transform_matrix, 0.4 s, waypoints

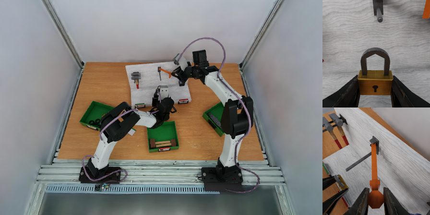R 490 -67 217, 45 69 -57, 83 -55 0, 18. L 438 11 116, 98 13 -17, 11 -99 -10, 36. Camera -156 5 951, 50 0 -86, 0 -100 1
right matrix: 0.316 0.834 0.453 0.490 0.471 -0.552 0.688 -0.067 0.824 -0.004 -0.567 0.217; gripper: 0.018
left matrix: 0.183 0.112 0.977 0.438 -0.076 -0.989 0.127 0.011 0.980 -0.098 -0.173 0.116; gripper: 0.036

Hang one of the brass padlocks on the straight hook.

right matrix: 0.315 0.834 0.453 0.490 0.471 -0.552 0.688 -0.067 0.824 -0.004 -0.567 0.218
left matrix: 0.107 0.120 0.987 0.445 0.009 -0.993 0.119 0.003 0.994 -0.004 -0.107 0.147; gripper: 0.000
